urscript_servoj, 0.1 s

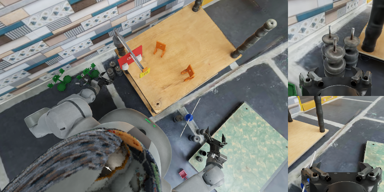R joints -83 80 54 107 -2 -27 -39, 427 -328 240, 79 23 -57, 26 -97 -2, 97. L joints 96 -61 -32 -72 -40 -15 0, 278 506 53, 79 21 -57, 26 -97 0, 83. Camera 128 8 1257, 16 14 -98, 67 -75 0
servoj([-1.4485, 1.3905, 0.9376, 1.8614, -0.0435, -0.4705, -0.6857]) # right
rq_move(0) # right
servoj([1.6697, -1.0573, -0.5523, -1.2589, -0.6982, -0.2698, -0.0010]) # left
rq_move(36) # left

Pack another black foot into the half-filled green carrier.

servoj([1.6429, -1.0568, -0.5450, -1.2311, -0.6970, -0.2683, 0.0068]) # left
rq_move(30) # left
